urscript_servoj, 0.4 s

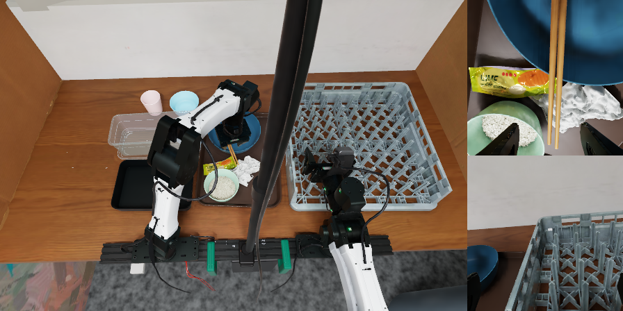R joints 5 0 2 -5 0 7, 242 -231 200, 100 8 -6, 7 -99 -12, 93. L joints -35 117 99 -75 -2 -51, 320 40 122, -1 5 -100, 27 -96 -5, 43. Camera -174 35 914, 50 0 -87, -2 -100 -1
servoj([0.0872, 0.0036, 0.0342, -0.0830, -0.0039, 0.1209]) # right
rq_move(0) # right
servoj([-0.6158, 2.0471, 1.7341, -1.3125, -0.0277, -0.8971]) # left
rq_move(136) # left

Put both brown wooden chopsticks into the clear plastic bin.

servoj([-0.6364, 2.0111, 1.6703, -1.2697, 0.0098, -0.9271]) # left
rq_move(134) # left
